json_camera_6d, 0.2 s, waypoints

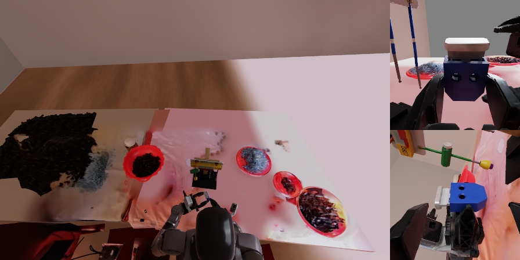R 92 370 936, -57 -62 54, 22 51 83, 80. L 60 351 957, 91 -42 3, 36 75 -55, 37. Camera 1077, 1 -65 -76
{"right": {"position": [0.092, 0.370, 0.936], "rotation": [0.789, -0.595, 0.153, 0.224, 0.510, 0.830], "gripper": 0.080}, "left": {"position": [0.060, 0.351, 0.957], "rotation": [-0.208, -0.514, -0.832, 0.361, 0.750, -0.554], "gripper": 0.037}}

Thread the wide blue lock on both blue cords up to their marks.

{"right": {"position": [0.087, 0.372, 0.934], "rotation": [0.788, -0.591, 0.170, 0.209, 0.518, 0.830], "gripper": 0.081}, "left": {"position": [0.064, 0.354, 0.956], "rotation": [-0.212, -0.517, -0.829, 0.351, 0.751, -0.558], "gripper": 0.025}}
